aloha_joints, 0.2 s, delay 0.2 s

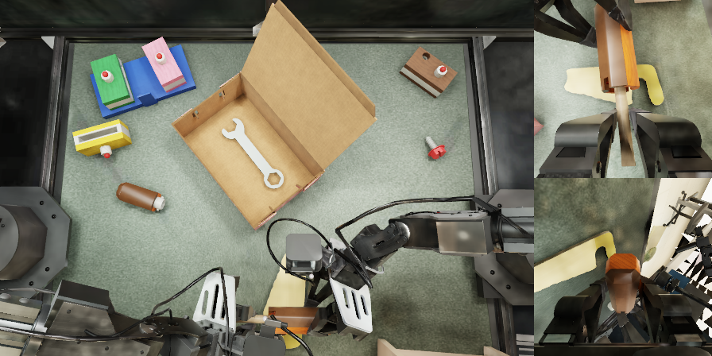R joints -3 4 40 77 40 -50, -117 -65 106, -61 50 -62, -71 0 70, 36. L joints -20 7 24 14 33 -20, -117 30 109, -5 -50 -87, -99 13 -2, 11. Camera -1 2 712, 18 1 -98, 1 -100 0
[-0.343, 0.118, 0.411, 0.238, 0.572, -0.345, 0.18, -0.055, 0.075, 0.703, 1.340, 0.698, -0.873, 0.62]

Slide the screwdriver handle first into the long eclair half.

[-0.343, 0.117, 0.406, 0.227, 0.574, -0.330, 0.85, -0.070, 0.041, 0.750, 1.349, 0.706, -0.901, 0.00]
